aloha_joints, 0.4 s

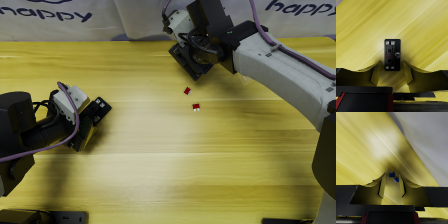R joints 31 127 93 -28 -9 -17, 420 -42 21, 31 36 -88, 76 -64 0, 41. L joints -3 73 19 3 24 27, 257 242 19, 56 -44 -70, -62 -78 -1, 69. Camera 143 11 629, 23 2 -97, 3 -100 -1
[-0.054, 1.268, 0.331, 0.060, 0.423, 0.469, 0.79, 0.538, 2.218, 1.622, -0.496, -0.152, -0.298, 0.47]

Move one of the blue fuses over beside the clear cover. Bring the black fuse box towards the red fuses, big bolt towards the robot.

[-0.056, 1.273, 0.329, 0.053, 0.423, 0.473, 0.80, 0.536, 2.220, 1.611, -0.495, -0.154, -0.300, 0.46]
